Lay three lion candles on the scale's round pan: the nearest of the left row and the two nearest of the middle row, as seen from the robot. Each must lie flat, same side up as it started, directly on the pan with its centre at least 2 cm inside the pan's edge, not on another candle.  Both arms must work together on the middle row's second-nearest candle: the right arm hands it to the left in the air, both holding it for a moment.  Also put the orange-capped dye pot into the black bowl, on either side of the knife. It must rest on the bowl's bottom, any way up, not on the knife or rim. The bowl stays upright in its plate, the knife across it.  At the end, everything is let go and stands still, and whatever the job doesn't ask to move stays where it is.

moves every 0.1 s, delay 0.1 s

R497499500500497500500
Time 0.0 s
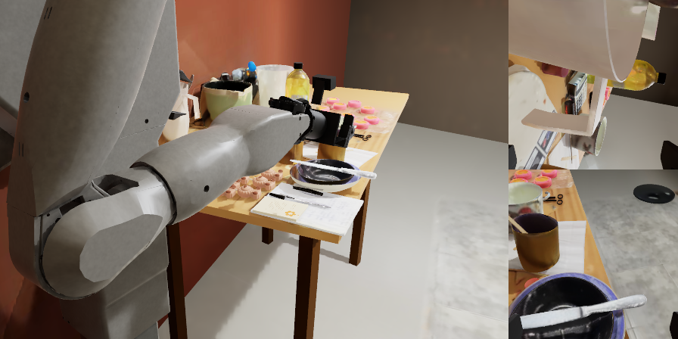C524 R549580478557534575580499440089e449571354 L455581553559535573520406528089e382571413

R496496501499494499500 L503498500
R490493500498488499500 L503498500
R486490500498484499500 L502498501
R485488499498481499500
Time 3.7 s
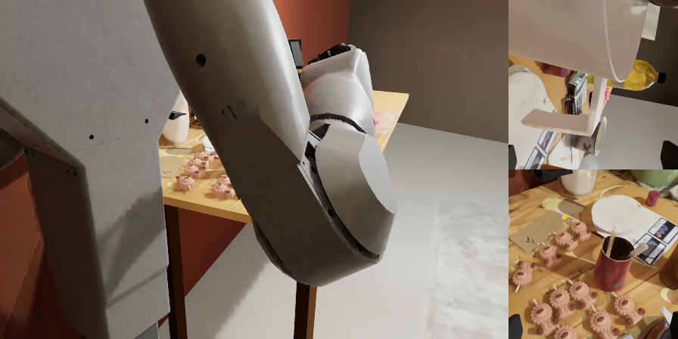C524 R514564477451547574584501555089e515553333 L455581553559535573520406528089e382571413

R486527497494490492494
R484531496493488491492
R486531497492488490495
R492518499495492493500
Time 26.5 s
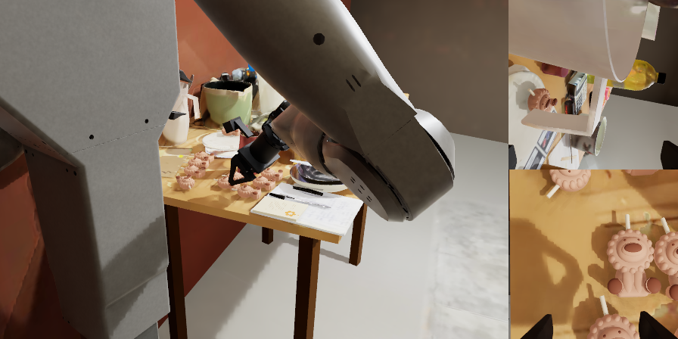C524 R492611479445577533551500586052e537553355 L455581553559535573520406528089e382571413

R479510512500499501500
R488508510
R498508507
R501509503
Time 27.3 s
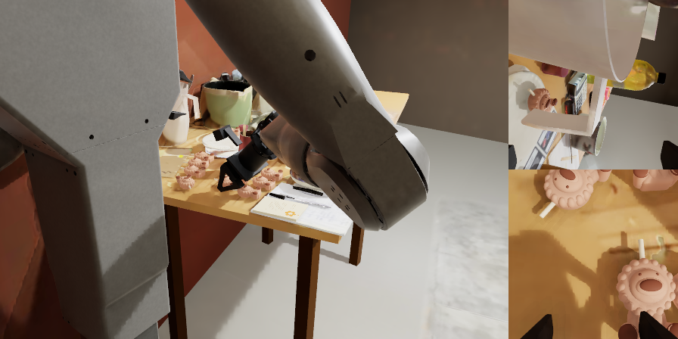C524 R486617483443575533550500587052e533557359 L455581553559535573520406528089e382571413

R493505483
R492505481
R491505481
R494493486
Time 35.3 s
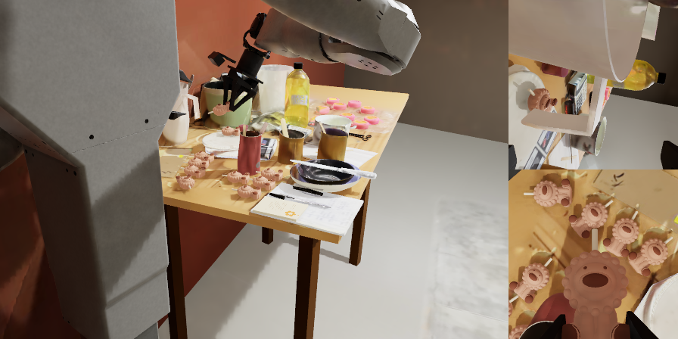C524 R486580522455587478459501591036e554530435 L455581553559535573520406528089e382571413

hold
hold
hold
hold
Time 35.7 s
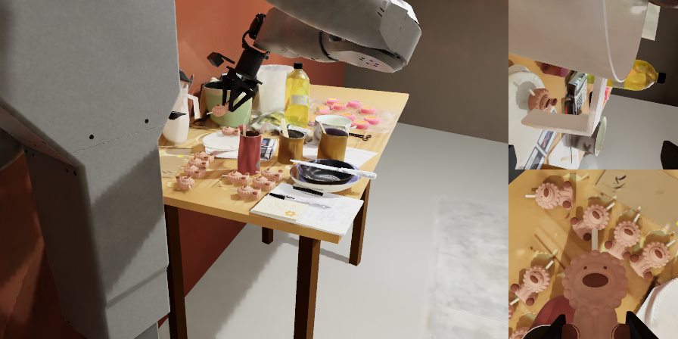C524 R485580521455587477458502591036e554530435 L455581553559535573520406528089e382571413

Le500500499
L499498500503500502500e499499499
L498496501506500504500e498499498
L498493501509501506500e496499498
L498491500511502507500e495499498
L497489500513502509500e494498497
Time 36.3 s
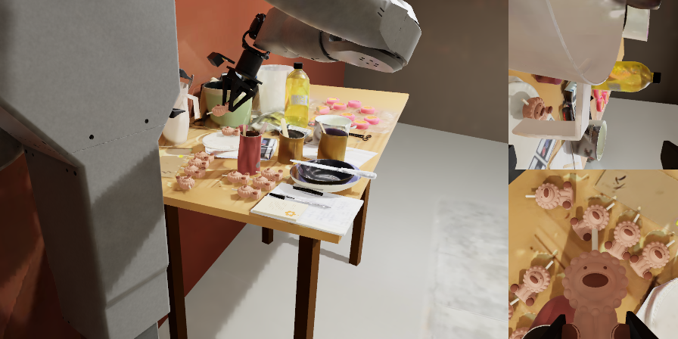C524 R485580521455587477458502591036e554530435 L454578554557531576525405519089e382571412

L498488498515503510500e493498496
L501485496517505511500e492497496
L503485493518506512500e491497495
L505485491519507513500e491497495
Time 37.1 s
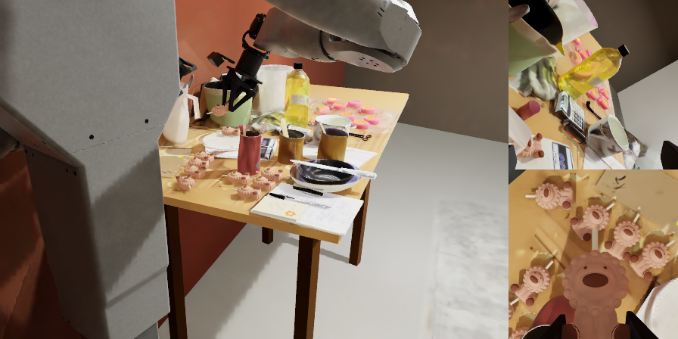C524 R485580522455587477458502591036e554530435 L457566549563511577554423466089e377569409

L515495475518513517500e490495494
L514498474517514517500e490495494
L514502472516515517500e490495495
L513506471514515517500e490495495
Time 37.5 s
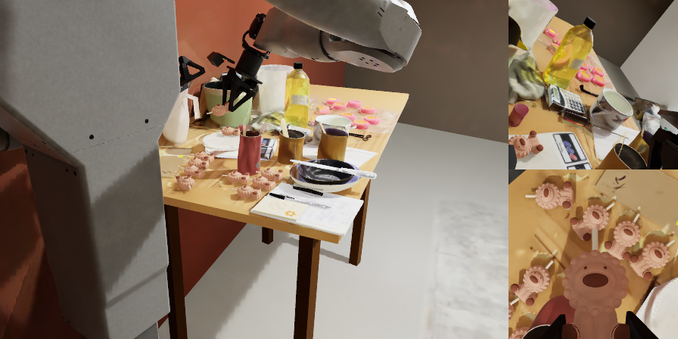C524 R485580522455587477458502591036e554530435 L464564539575508566560450438089e373567407

L512510471513515517500e490495495
L509511472512514516500e490495495
L507513473510513516500e491496496
L505515474508512515500e491496496
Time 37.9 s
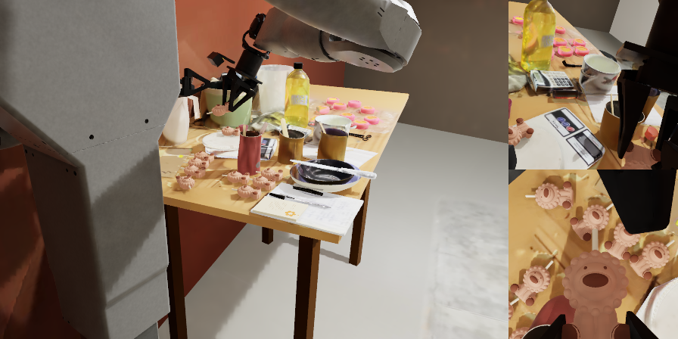C524 R485580522455587477458502591036e554530435 L469567528584516551554477419089e370565405

L503515477507511514500e492496496
L501515480506510513500e494497497
L500513483505508511500e495497497
L499510487503506509500e495498498
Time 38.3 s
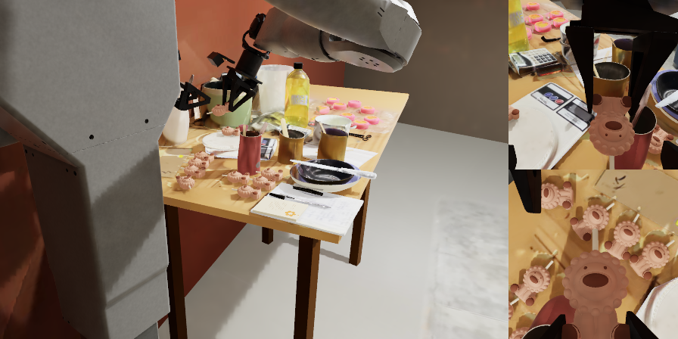C524 R485580522455587477458502591036e554530435 L470573519587528541544494410089e367564404

L499508490502505506500e496498499
L499505494502503504500e497499500
L499502497e499499500
hold
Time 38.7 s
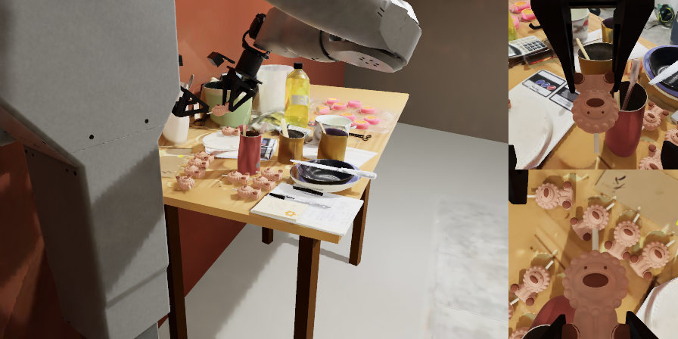C524 R485580522455587477458502591036e554530435 L470576516586534537539500408089e366563403

hold
hold
hold
L504502501e502502502
L512506504e506506508
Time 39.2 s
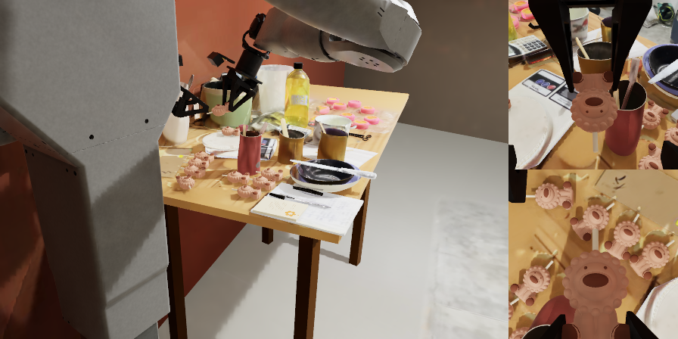C524 R485580522455587477458502591036e554530435 L470576516586535537539500408089e367564404

L523510508499499499500e512511515
L529513512e516514520
L529511512e516514520
L520507509e511510515
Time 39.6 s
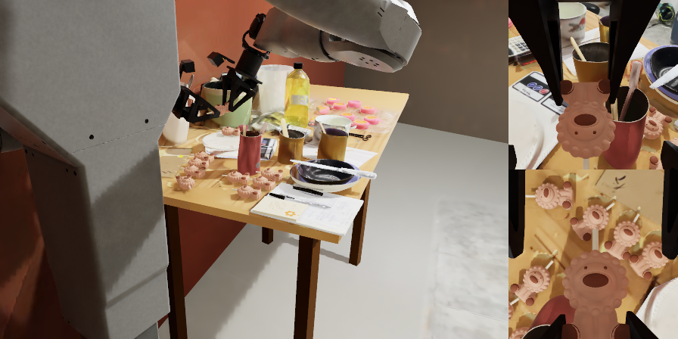C524 R485580522455587477458502591036e554530435 L478580518586535537539499408089e370566407

L509502505e505505507
L502500502
hold
hold
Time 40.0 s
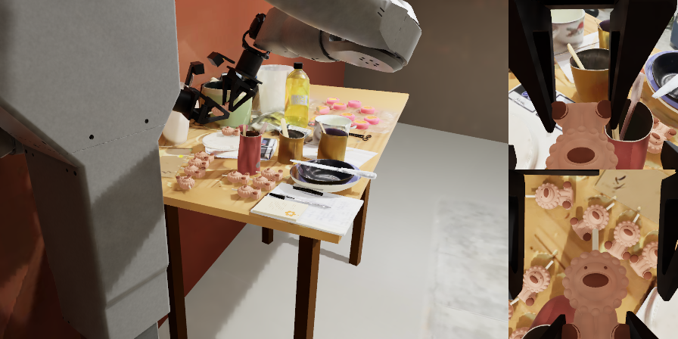C524 R485580522455587477458502591036e554530435 L482581519587534537539499408089e372569411

hold
L500501500500500501495
L500501500500500501495
L499500501500500501491
L500499501500500500491
L501499500500500500491
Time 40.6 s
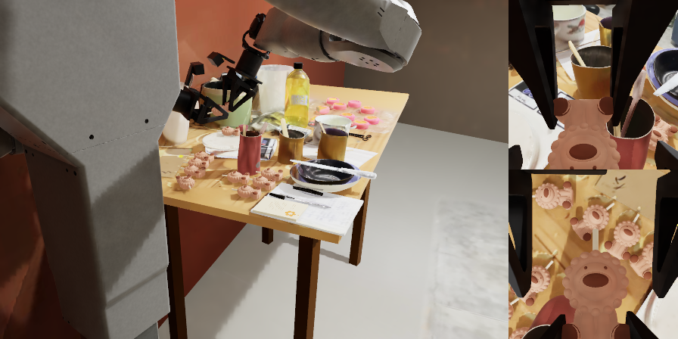C524 R485580522455587477458502591036e554530435 L482582519586535537539499408079e372569411

L500500500500500500491
L500500500500500500491
L500500500500500500491
L500500500500500500491
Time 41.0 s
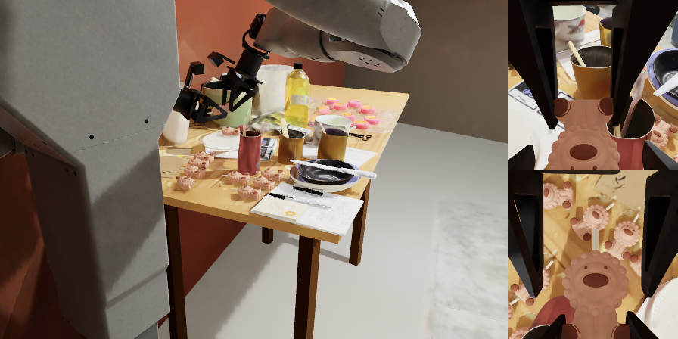C524 R485580522455587477458502591036e554530435 L482582519586535537539499408065e372569411

L500500500500500500491
L500500500500500500491
L500500500500500500491
L500500500500500500491
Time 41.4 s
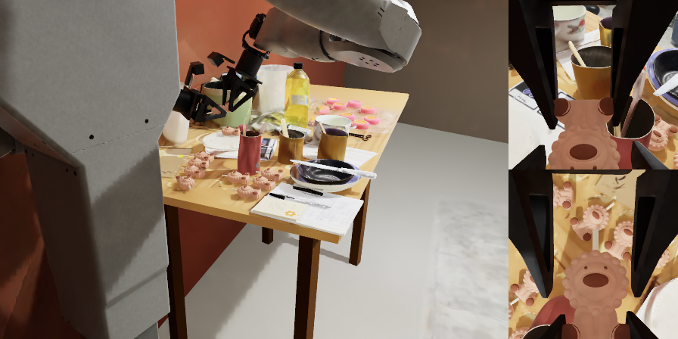C524 R485580522455587477458502591036e554530435 L482582519586535537539499408051e372569411

L500500500500500500491
L500500500500500500491
L500500500500500500491
L500500499500500500491
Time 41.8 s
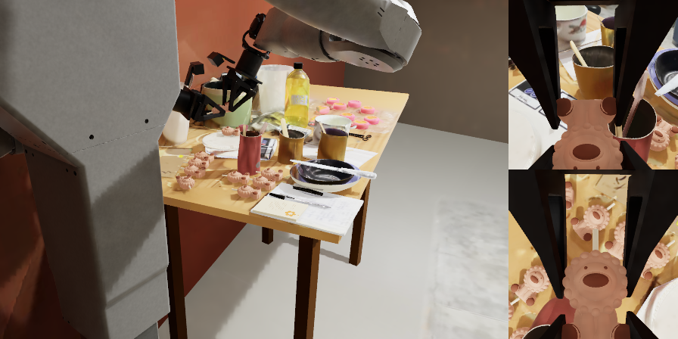C524 R485580521455587477458502591036e554530435 L482582520586535537540500408037e372569411

L501500499500500500491
L500500500500500500495
L500500500500500500495
L500500500500500500495
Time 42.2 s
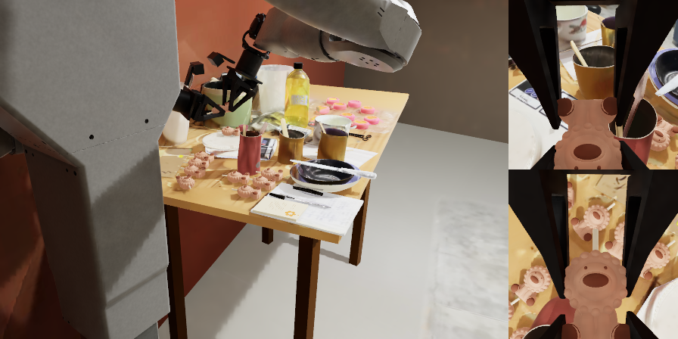C524 R485580521455587477458502591036e554530435 L482582520586535537540500408036e372569411

L500500500500500500505
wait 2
R500500500501500500519
R500500500501500500519
R501499499500500500513
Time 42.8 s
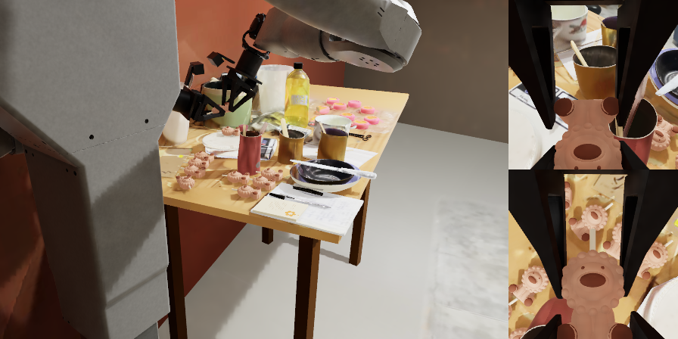C524 R485580522455587478459501591046e554530435 L482582520586535537540500408036e372569411

hold
hold
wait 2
R502496501
R505491502
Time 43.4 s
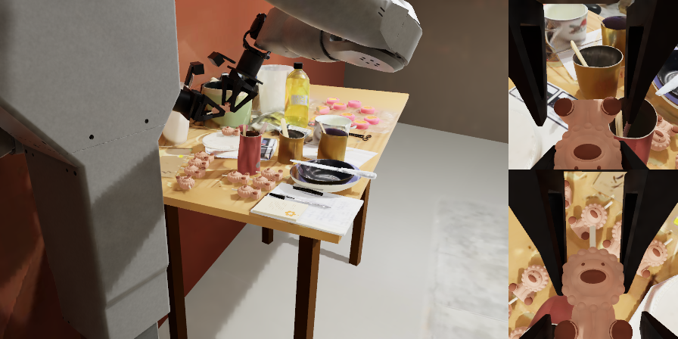C524 R486580522455587478459501591053e555529435 L482582520586535537540500408036e372569411

R510480505e511478505
R515471508500501500500e515470506
R520471508502505502500
R520478506503510505500
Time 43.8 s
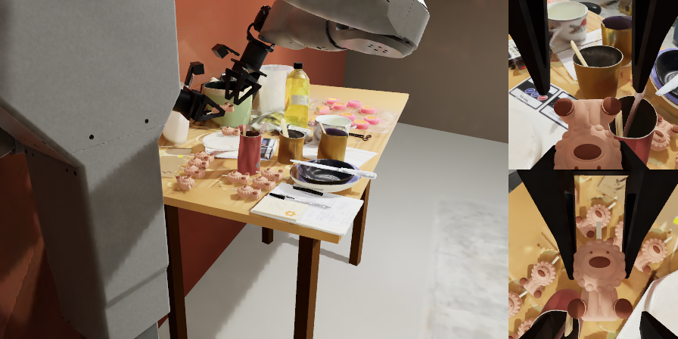C524 R489573523454586478459502591053e558524435 L482582520586535537540500408036e372569411

R519493496502514508500
R516507487500516510500e515502463
R514511485500516511500e513505459
R517507487501516510500
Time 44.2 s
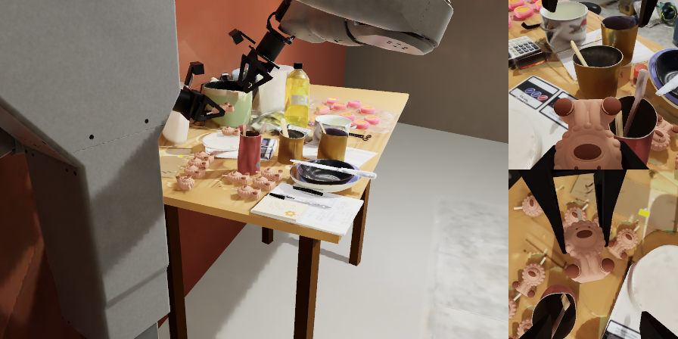C524 R496568523441580491478494597053e563522426 L482582520586535537540500408036e372569411

R517503490502517511500
R516505489501517511500
R515508487500517511500
R514507487501517511500
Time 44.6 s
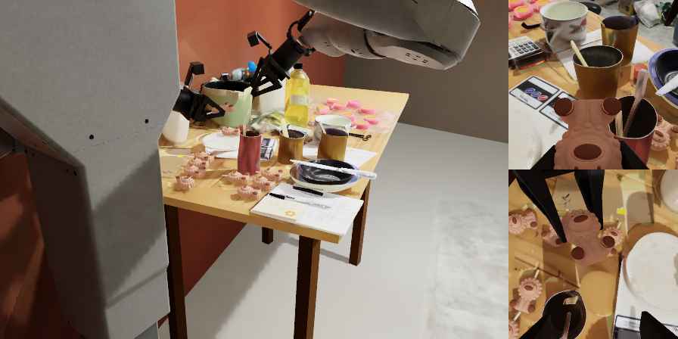C524 R502569521430571509502489599053e566525411 L482582520586535537540500408036e372569411

R513507487501516511500
R515506488501516511500
R515507488501516511500
R514506488501517512500
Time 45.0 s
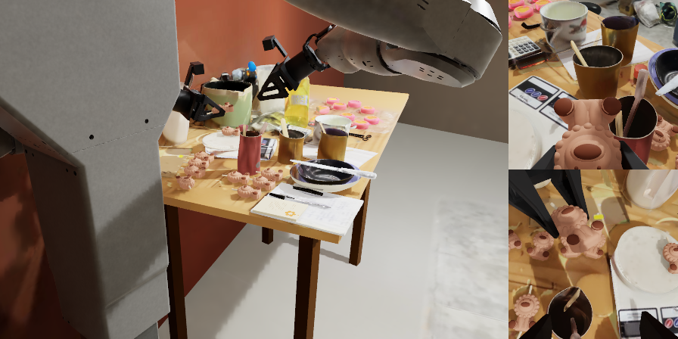C524 R508570518424559528527488596053e566527396 L482582520586535537540500408036e372569411

R514507487501516512500
R515508487501516511500
R514507488501516510500e492508465
R511506489501514509500e492507469
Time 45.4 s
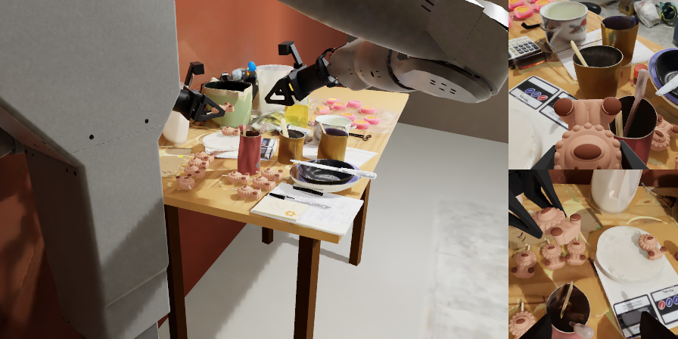C524 R514570515425546547550492586053e565529383 L482582520586535537540500408036e372569411

R506506490500510508500
R504507491500508507500
R505504494501507506500
R505502495501507505500
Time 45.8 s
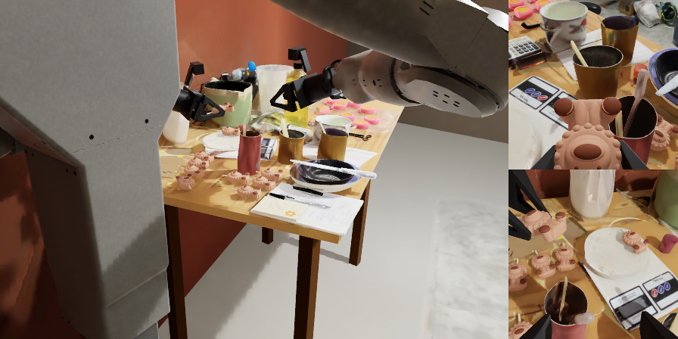C524 R518572512428537559562496578053e563530374 L482582520586535537540500408036e372569411

R506502495500507505500
R503501496500505503500
R502502496500504503500
R503501497501505503500
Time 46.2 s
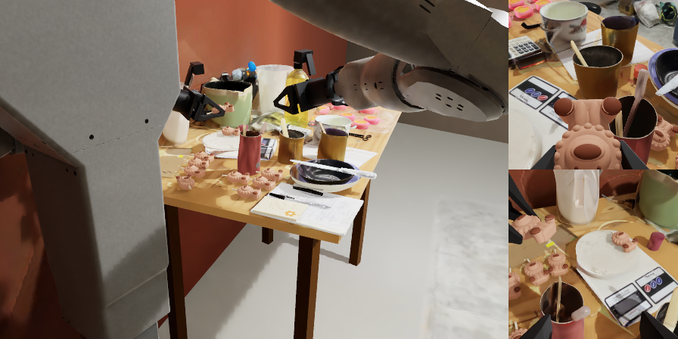C524 R520572511432533565569499573053e562530370 L482582520586535537540500408036e372569411

R502501498501503503500
R500502497
hold
hold
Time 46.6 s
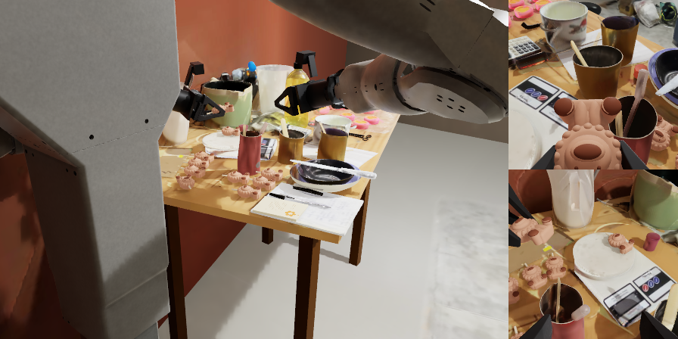C524 R521572510433531567571500570053e562530368 L482582520586535537540500408036e372569411

hold
L501501502501499501500e501501502
L503504509501498503500e502504508
L505507518502496505500e504508516
L506509530504494507500e506512525
L507508537506492509500e508515532
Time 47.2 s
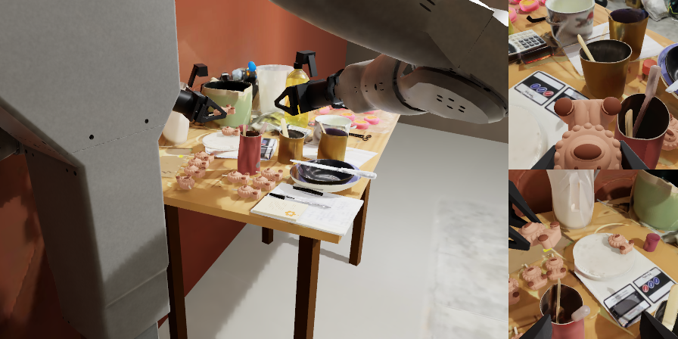C524 R521572510433531567571501570053e562530368 L483584523583539541543503410036e373571414

L508508540507491511500e509515536
L507505543507491511500e510514538
L505502544508491511500e511513539
L503499543508491510500e510511536
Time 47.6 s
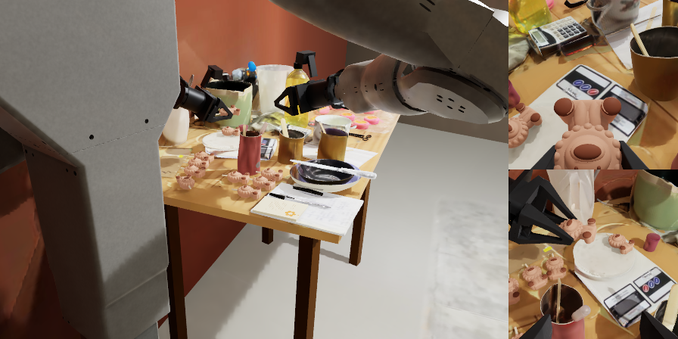C524 R521572510433531567571501570053e562530368 L485588538570546554553516417036e377576427

L501497538508492509500e508508532
L501497529506494507500e506506525
L500497518504496504500e504503516
L500498508502498501500e501501507
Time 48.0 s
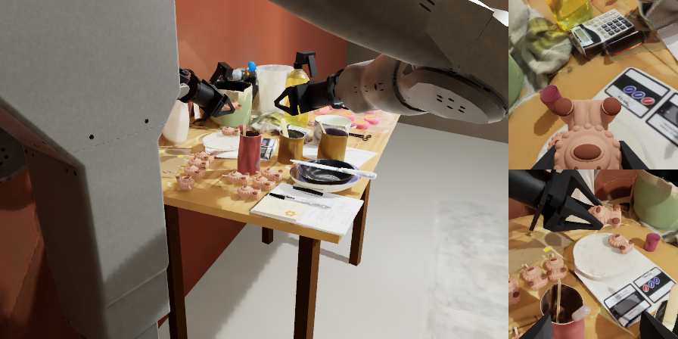C524 R521572510433531567571501570053e562530368 L486587551559548564558530424036e380579437

L500499503
hold
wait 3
Le499500501
L501503503498496498500e501500501
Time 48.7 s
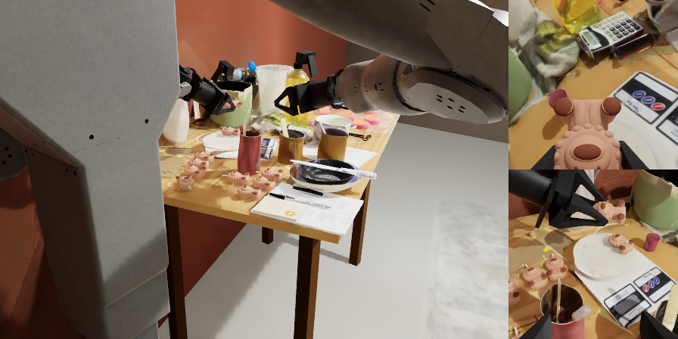C524 R521572510433531567571501570053e562530368 L486587553558548566559531425036e380579439

L503506505496492495500e505501502
L504511505494489493500e508501502
L504514506492487493500e510501502
L503518505490485493500e513501502
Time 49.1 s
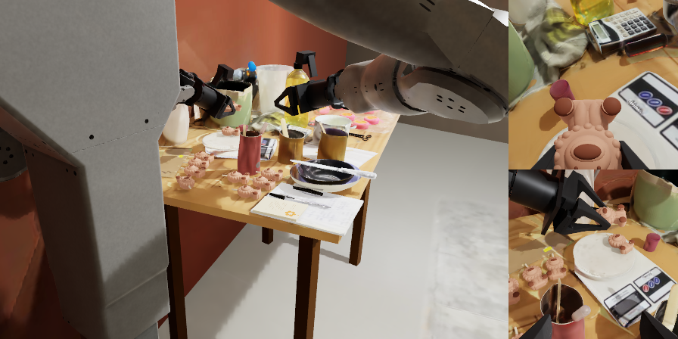C524 R521572510433531567571501570053e562530368 L485591555553548570570522432036e381579440

L503523502488483494500e514501502
L502527498487483496500e514501502
L502529495486485498500e514501503
L500527493487487499500e512501502
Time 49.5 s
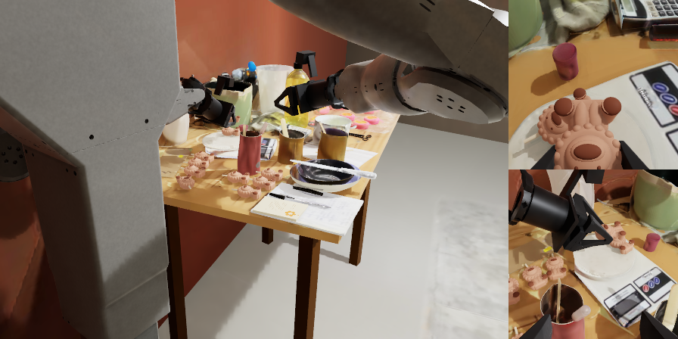C524 R521572510433531567571501570053e562530368 L485601555539557572586507449036e386580441

L500523492489489500500e511500502
L500518492492492501500e508500501
L501511494495495501500e506500501
L501504498498498500500e504500500
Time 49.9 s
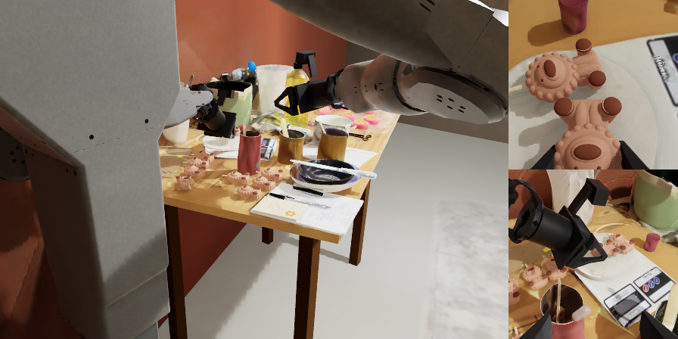C524 R521572510433531567571501570053e562530368 L484610552528567569592501461036e389580441

hold
L502499500
L503499499
L502499499
L502499500
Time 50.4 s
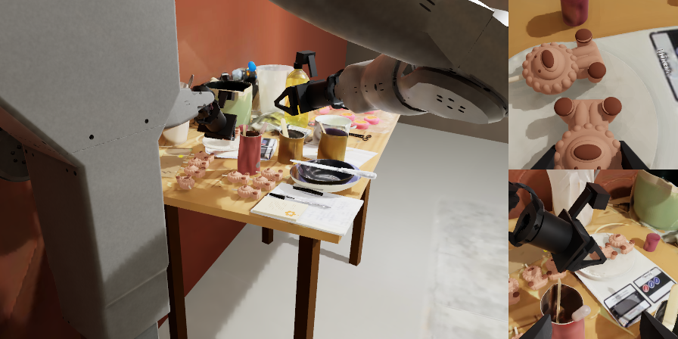C524 R521572510433531567571501570053e562530368 L484611552527568568593501462036e389580441

hold
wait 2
L500501500499500500509
L500503500
hold
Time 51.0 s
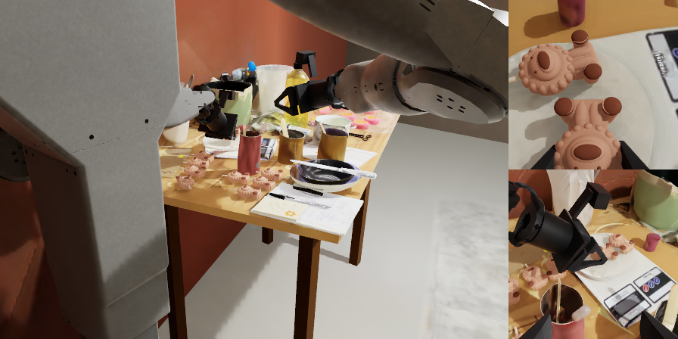C524 R521572510433531567571501570053e562530368 L484611552528568568592500462036e389580442

Le491502511
L499500501e489502513
L498500502
L497500503501500501514
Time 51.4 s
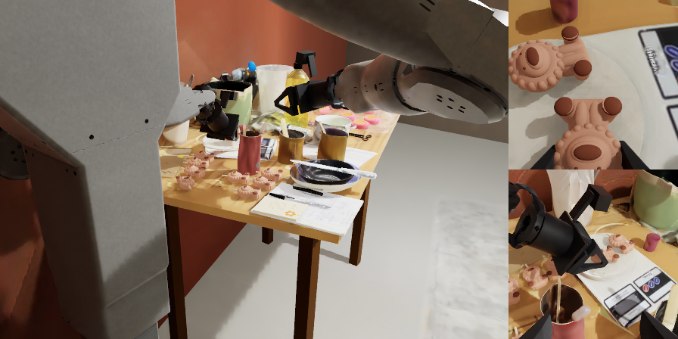C524 R521572510433531567571501570053e562530368 L485611551528569567592499461036e388580444

L498500501500500500513
L500500499500500500508
hold
hold
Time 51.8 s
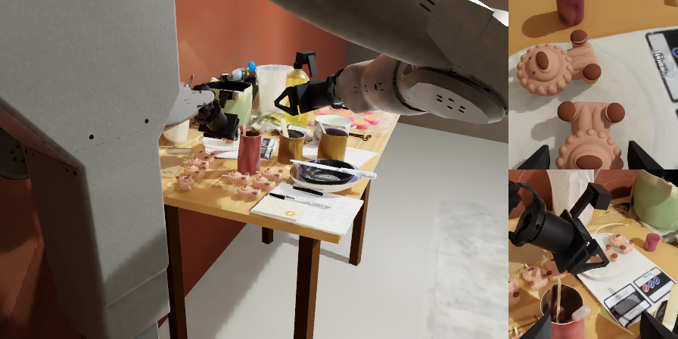C524 R521572510433531567571501570053e562530368 L484611552528569567592500462048e387580444

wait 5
L499489504503499499500e499500500
L496459514512496495500e497500500
L491418525522492490500e494500501
L483381528531489486500e491500502
L474361520535488483500e489500502
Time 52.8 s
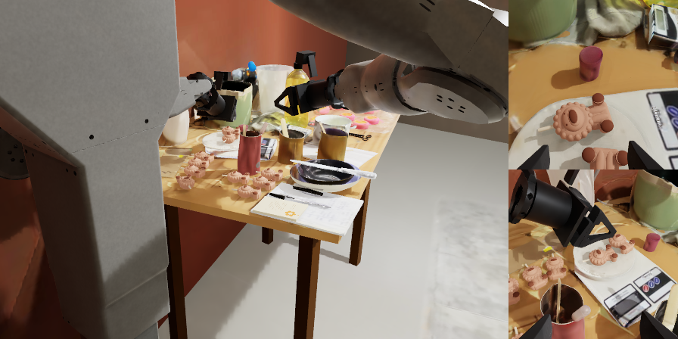C524 R521572510433531567571501570053e562530368 L482590558527551582595499469048e386580444

L465357507535488481500e487500501
L460369496531490481500e488500501
L462397489524492485500e489499500
L474437489515495490500e493500500
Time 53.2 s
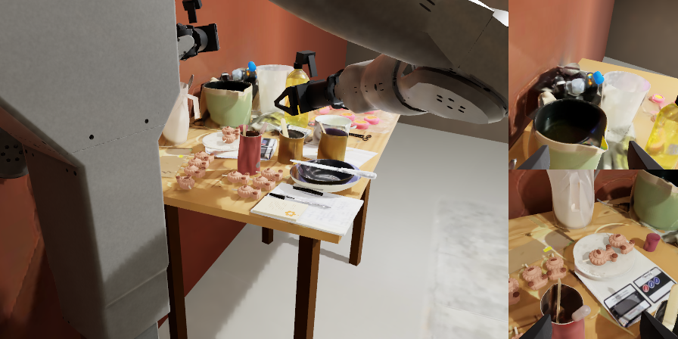C524 R521572510433531567571501570053e562530368 L469535561519501598597485481048e383580445

L489475494506498496500e496500500
L498498498
L500502500
hold
